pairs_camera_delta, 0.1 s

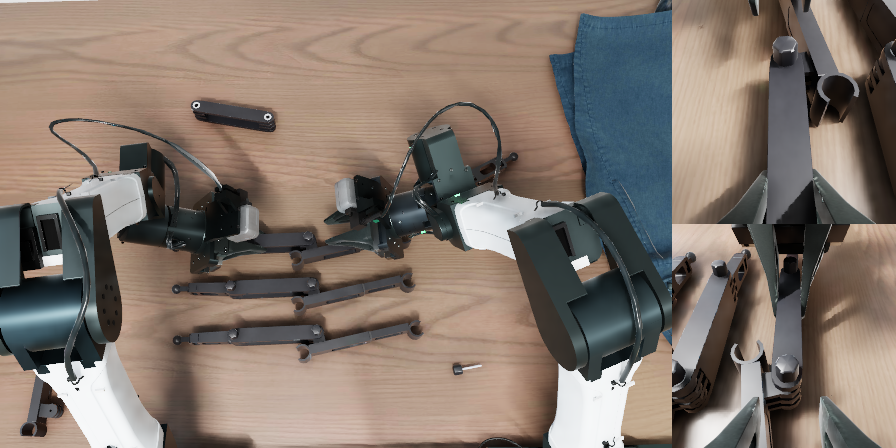R -3 10 905, -90 22 38, -7 -93 36, 28. L -113 26 930, 82 17 54, 4 94 -34, 19. Camera 907, -2 -34 -94

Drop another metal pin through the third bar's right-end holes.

R: position x=+1 y=-4 z=-6 rotation rx=+0.8 ry=+0.0 rz=+0.1 grip=+1 | L: position x=+0 y=+0 z=+0 grip=+33
